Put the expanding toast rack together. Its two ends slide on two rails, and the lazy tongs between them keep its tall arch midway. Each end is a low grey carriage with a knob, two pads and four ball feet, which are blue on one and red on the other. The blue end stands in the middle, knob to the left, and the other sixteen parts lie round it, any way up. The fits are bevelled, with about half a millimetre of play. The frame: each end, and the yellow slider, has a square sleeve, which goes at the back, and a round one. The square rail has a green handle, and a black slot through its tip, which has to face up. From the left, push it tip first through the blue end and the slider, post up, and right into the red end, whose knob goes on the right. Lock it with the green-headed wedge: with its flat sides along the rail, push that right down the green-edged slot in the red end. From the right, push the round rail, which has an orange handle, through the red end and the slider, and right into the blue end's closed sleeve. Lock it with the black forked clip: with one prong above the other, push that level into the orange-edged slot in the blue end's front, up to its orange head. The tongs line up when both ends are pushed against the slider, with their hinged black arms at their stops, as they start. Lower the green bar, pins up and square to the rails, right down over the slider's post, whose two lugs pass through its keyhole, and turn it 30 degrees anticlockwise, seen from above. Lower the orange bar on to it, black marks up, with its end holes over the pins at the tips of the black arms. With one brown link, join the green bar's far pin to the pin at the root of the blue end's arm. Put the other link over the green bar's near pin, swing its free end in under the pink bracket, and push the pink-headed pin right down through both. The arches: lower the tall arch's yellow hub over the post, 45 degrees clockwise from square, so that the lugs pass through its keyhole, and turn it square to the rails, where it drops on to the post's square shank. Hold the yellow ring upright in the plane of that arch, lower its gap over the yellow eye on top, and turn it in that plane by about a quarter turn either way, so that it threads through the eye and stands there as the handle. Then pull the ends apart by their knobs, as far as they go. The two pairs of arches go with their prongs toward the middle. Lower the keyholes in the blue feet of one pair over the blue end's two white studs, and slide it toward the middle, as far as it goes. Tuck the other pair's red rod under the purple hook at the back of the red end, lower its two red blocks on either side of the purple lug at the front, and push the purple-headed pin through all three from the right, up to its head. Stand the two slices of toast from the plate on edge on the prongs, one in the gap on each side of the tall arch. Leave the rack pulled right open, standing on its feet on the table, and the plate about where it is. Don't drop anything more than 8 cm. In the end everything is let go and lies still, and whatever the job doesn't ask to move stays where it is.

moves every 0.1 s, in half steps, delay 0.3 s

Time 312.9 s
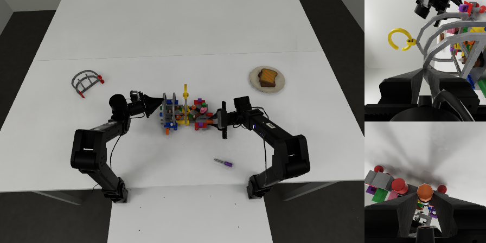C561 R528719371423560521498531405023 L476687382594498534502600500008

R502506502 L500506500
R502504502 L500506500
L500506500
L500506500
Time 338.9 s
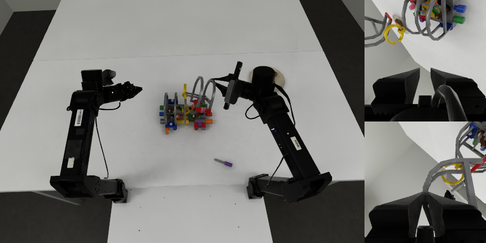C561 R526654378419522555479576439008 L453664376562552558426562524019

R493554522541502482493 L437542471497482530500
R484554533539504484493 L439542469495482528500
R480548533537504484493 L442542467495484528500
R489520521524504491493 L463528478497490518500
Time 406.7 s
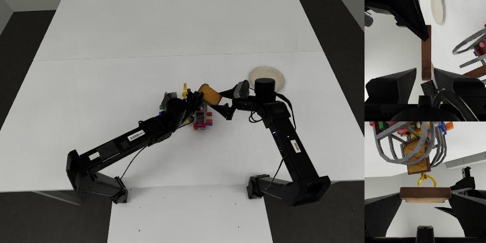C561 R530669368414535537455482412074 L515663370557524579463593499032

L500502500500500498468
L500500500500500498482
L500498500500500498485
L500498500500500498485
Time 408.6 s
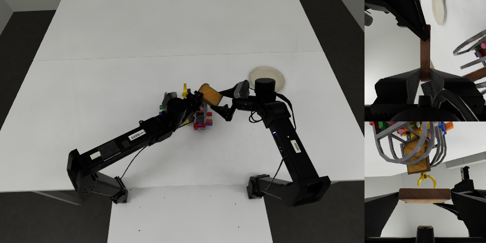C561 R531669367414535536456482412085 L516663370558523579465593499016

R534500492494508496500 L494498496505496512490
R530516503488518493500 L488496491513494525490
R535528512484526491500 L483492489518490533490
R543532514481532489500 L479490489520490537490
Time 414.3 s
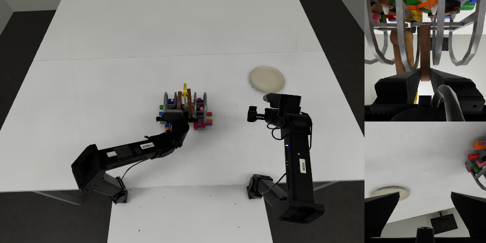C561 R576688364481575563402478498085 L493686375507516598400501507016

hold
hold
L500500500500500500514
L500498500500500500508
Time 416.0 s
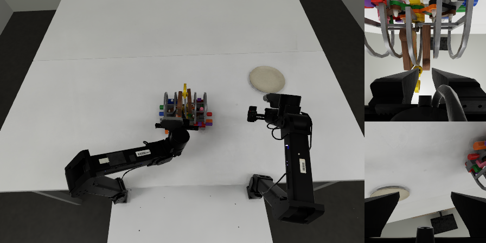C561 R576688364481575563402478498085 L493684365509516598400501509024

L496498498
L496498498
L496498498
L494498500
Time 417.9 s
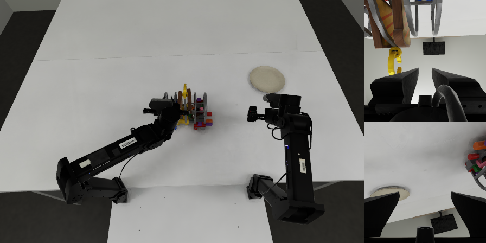C561 R576688364481575563402478498085 L478668375502529596400495504024

L439518515480502507500
L439522513480504505500
L440524505482504503500
L442524501482502501500
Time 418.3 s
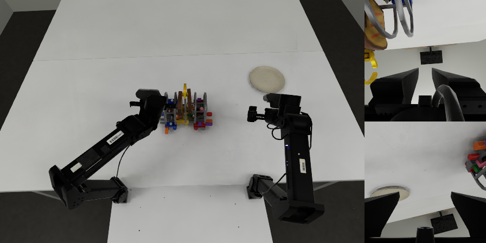C561 R576688364481575563402478498085 L466670378500539592400491503024

L442526495480502499500
L440528491478502497500
L441526483480502495500
L443526479480502495500
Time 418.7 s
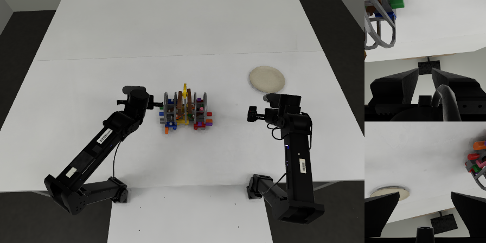C561 R576688364481575563402478498085 L453674379498550586400491503024

L445526473478502491500
L447526469479502489500
L450524464481500487500
L454522462483500485500
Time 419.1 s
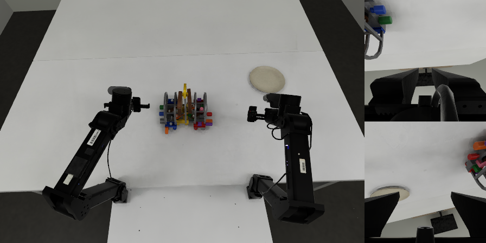C561 R576688364481575563402478498085 L440678375499561579400496502024

L475514475488502489500
L483512475490504490500
L481510471491502488500
L479508469491500488500
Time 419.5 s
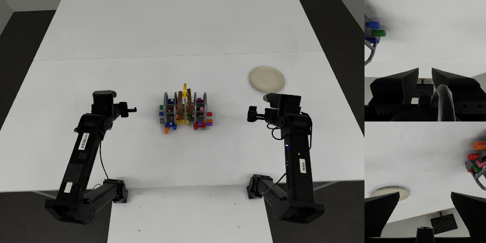C561 R576688364481575563402478498085 L430682369503570571400505499024

L489508479492502490500
L493504484496502490500
L495502484498502490500
L497502484498502492500
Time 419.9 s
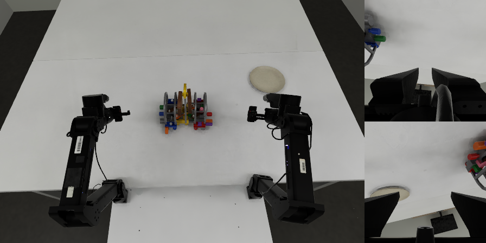C561 R576688364481575563402478498085 L426684364506574567401511496024

L497502486496502492500
L497502488496502494500
L497500488498502494500
L497498488500502492500
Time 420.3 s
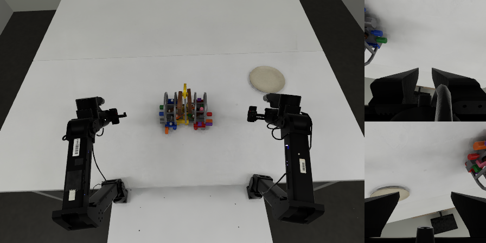C561 R576688364481575563402478498085 L424684361509575566401516495024

L500498492500502494500
L504500496
L504500500
hold
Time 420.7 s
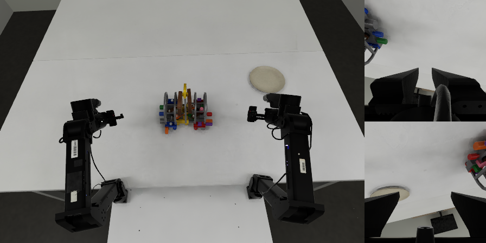C561 R576688364481575563402478498085 L423684359511575565402520493024

hold
hold
hold
hold
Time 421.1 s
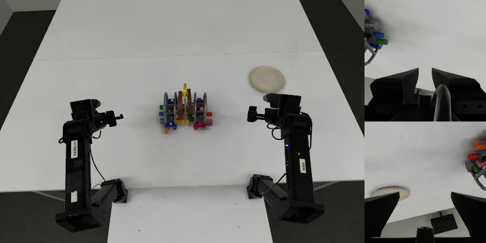C561 R576688364481575563402478498085 L423685359511575565402520494024

hold
hold
L518520505496498504500
L535540512490496510500
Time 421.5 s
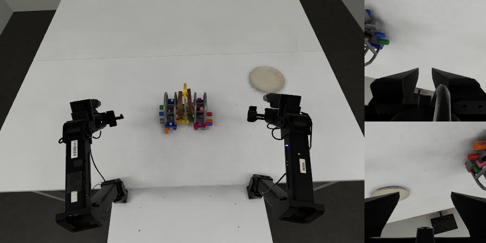C561 R576688364481575563402478498085 L424685359512575564402520495024

L541548512487492513500
L539544512491490516500
L544542508495488516500
L546538506499488516500
L546534502505488518500
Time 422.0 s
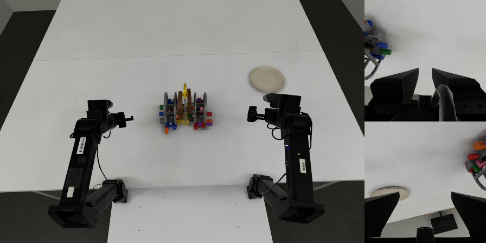C561 R576688364481575563402478498085 L434694360505581558401511494024

L548532500509488518500
L550526496515490519500
L550522494517490517500
L551514488523490515500
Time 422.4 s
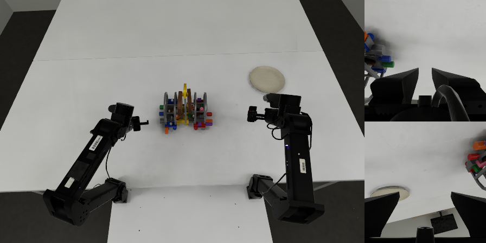C561 R576688364481575563402478498085 L444701360496580559400500492024

L553510485527492513500
L551504480532494510500
L551500478536496508500
L549496472538498502500
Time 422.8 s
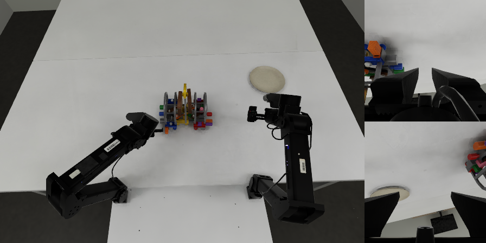C561 R576688364481575563402478498085 L457706356487570570401490492024

L548494468540502500500
L544498464540502496494
L542506464538504494494
L536518464537506490488
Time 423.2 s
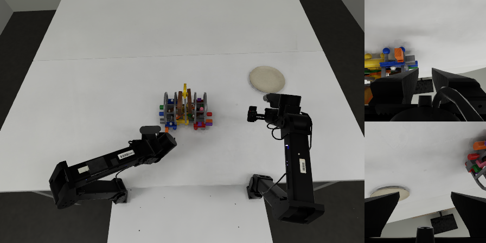C561 R576688364481575563402478498085 L467707350489556582401489493024

L530526465535506488491
L515514479524502491500
L510514500518500491500
L507522512516502491500
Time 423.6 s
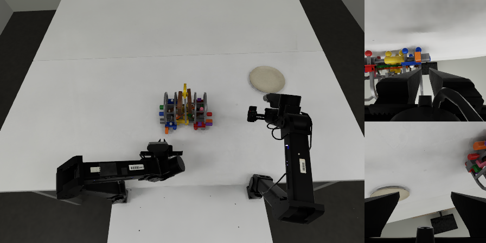C561 R576688364481575563402478498085 L476713342497537593400495499010

L509526512514504493500
L507508518512502497490
L501498524510500498490
L497496522506498500500
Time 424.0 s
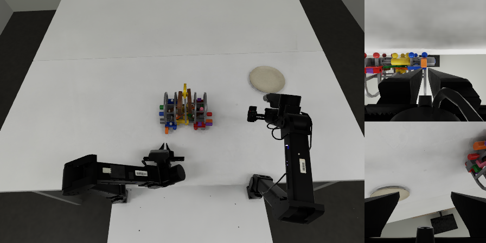C561 R576688364481575563402478498085 L477718343501530595400501501010

L499498518
L497500516504500502500
L497502514
L497502514
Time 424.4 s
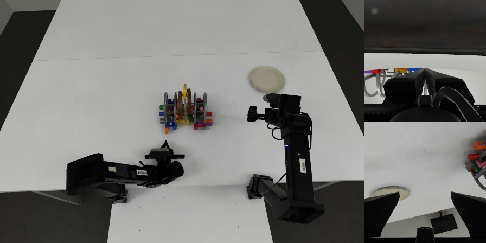C561 R576688364481575563402478498085 L478718347502527596400502501000

L497500512
L498500508
hold
hold
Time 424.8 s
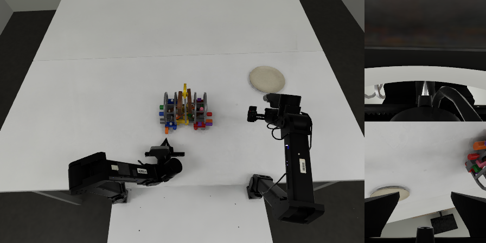C561 R576688364481575563402478498085 L478718350502525597400502502000

hold
L496502500
hold
hold
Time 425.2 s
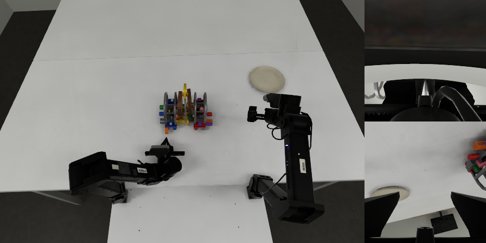C561 R576688364481575563402478498085 L477719350502525597400502502000

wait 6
L501500514
L503502528
L507500528
L509498522
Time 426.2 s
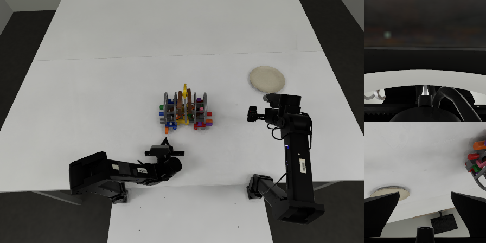C561 R576688364481575563402478498085 L477719351501525597400501501000

L509498516
L507498516
L508498510
L510498504
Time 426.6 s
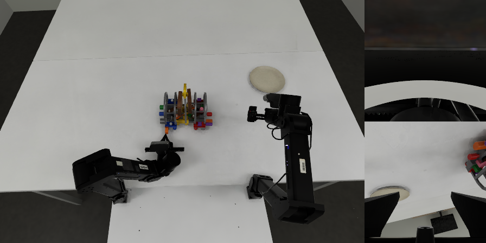C561 R576688364481575563402478498085 L477719356500525597400500500000

L508498492
L509498482
L505498480
L501500488
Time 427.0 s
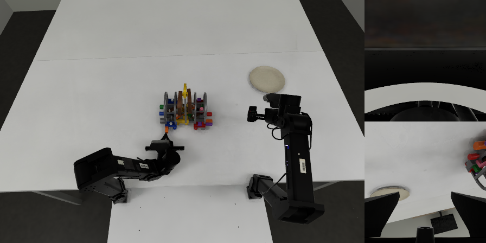C561 R576688364481575563402478498085 L477719356501525597400500501000

L501500488
L501498486
L501498484
L501500484
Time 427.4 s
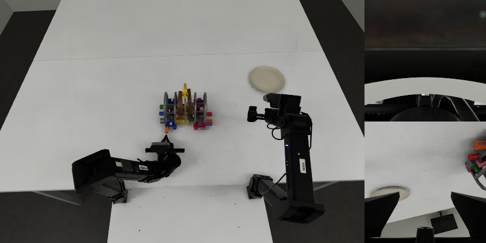C561 R576688364481575563402478498085 L477719353501525597400500501000

L501500488
L500498494
hold
hold
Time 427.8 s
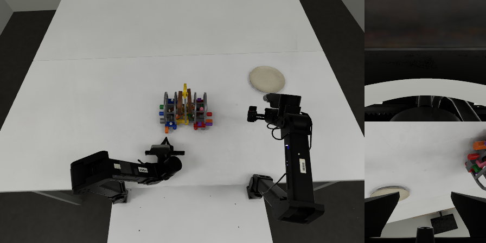C561 R576688364481575563402478498085 L477719350501525597400500501000

hold
hold
hold
hold
